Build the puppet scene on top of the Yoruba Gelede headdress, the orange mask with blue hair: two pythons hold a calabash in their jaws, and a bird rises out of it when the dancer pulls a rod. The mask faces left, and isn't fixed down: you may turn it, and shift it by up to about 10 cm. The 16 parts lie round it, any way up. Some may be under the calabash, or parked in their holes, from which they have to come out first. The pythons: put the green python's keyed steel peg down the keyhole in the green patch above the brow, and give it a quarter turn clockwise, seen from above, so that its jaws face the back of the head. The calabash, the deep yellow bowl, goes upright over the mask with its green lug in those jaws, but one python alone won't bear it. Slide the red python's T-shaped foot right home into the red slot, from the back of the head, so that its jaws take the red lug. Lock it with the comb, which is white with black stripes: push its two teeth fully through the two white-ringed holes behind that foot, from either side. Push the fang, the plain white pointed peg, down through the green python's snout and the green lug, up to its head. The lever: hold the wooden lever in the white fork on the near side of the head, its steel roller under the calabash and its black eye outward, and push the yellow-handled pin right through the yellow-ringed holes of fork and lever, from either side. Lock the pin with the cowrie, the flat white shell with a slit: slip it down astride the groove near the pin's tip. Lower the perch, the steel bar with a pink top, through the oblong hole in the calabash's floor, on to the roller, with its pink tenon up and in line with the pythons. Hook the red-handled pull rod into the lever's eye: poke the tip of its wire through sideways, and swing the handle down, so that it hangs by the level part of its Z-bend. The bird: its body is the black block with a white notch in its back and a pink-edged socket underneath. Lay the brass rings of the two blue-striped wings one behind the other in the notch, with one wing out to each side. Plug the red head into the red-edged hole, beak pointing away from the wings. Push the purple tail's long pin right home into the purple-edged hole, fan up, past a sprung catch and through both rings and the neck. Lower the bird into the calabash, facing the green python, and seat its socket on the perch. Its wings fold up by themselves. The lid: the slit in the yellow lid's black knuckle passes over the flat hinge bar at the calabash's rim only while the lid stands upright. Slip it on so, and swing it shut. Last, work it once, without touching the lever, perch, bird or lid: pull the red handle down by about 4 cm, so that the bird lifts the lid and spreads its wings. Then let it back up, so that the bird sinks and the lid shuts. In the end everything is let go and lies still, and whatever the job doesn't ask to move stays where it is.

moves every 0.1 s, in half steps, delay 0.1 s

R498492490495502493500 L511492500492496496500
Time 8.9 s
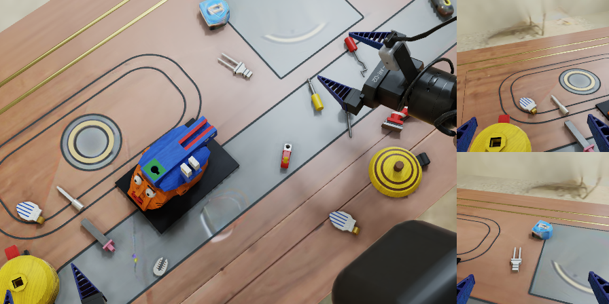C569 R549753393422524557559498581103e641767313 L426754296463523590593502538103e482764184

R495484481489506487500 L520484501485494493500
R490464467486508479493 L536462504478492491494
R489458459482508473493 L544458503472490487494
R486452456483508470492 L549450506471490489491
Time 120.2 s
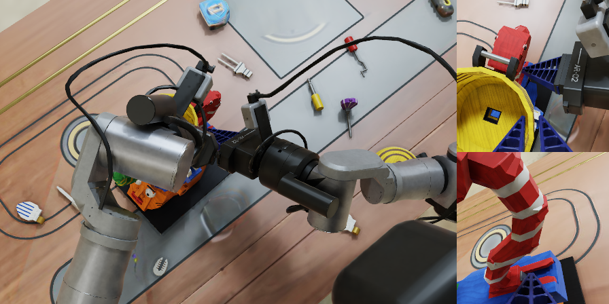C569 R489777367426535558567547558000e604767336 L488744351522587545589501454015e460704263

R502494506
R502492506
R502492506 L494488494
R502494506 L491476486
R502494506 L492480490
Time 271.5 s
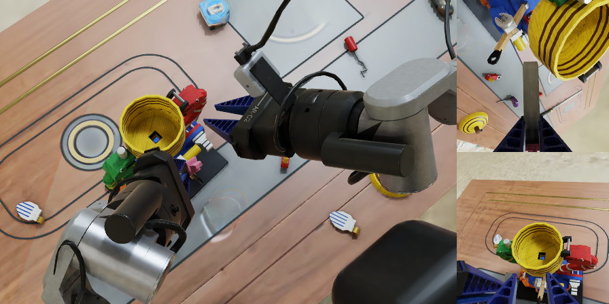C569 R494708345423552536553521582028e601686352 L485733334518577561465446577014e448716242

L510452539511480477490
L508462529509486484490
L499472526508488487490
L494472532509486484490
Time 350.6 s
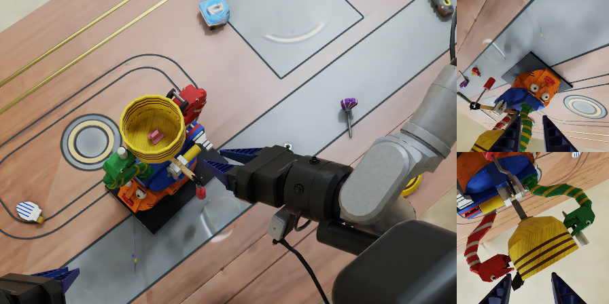C569 R494739340425555538434451443038e595686352 L439758298546578542412543517022e446712216

R501418525484512531500e546518509
R501420525484512531500
R500418523484512531500
R501420525484512531500
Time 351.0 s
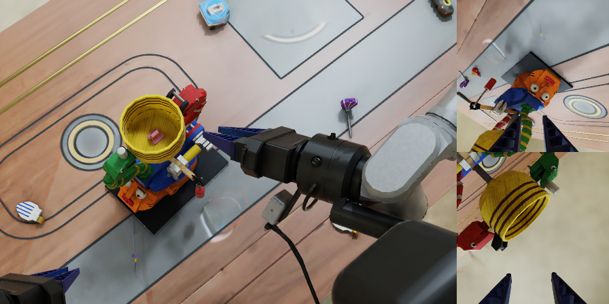C569 R494723344418542539443431455038e604687353 L439758298546578542412543517022e446712216

R499418528482512532500
R500452519490508519500
R501484508498502505500
hold
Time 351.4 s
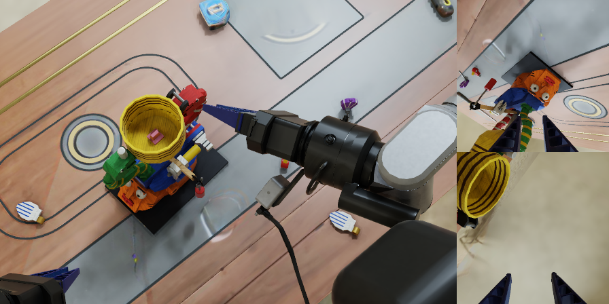C569 R494711348414532540454418465038e609686352 L439758298546578542412543517022e446712216

hold
R501500504
R501500504
hold
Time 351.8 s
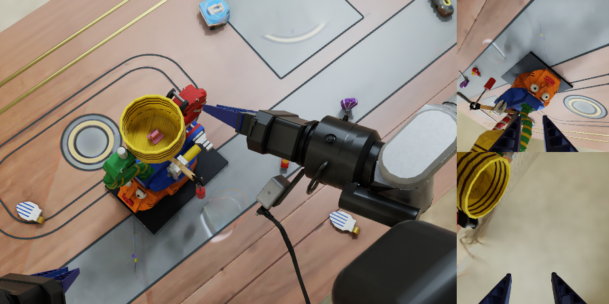C569 R494711348414532540454418465038e609687352 L439758298546578542412543517022e446712216

hold
hold
L513510495499508504500
L528518490501516508500
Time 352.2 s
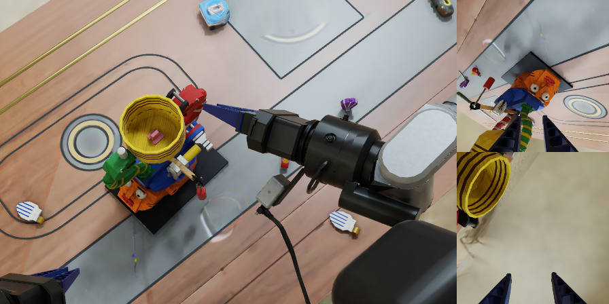C569 R494711348414532540454418466038e609687352 L440758298546578541411543518022e446712215

L547532483500524513510
L556538478502528516510
L541528483500520513507
L541528483500520511508
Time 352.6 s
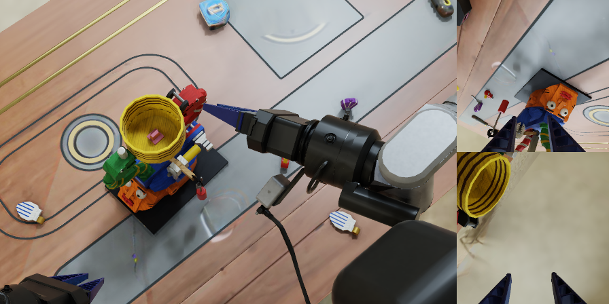C569 R494711348414532540454418466038e609687352 L448763295545582535412535532031e446711211

L550534480501526515508
L541526483500520511505
L541526483500520513506
L548534480502526516506
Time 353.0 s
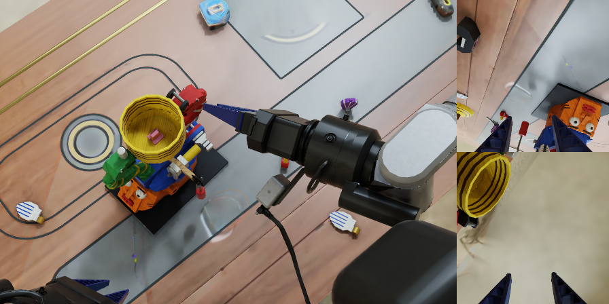C569 R494711348414532540454418466038e609687352 L456768292542586529415526545040e447710208

L543528482502522510500
L543528482502520510500
L548534479501526515500
L543528482500522511500
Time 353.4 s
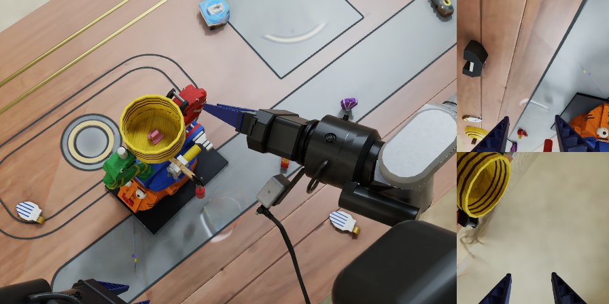C569 R494711348414532540454418466038e609687352 L465774289538589524421517559044e447710206

L541528483500520511500
L552534479501526515500
L544526482500520511500
L539524484501518508500
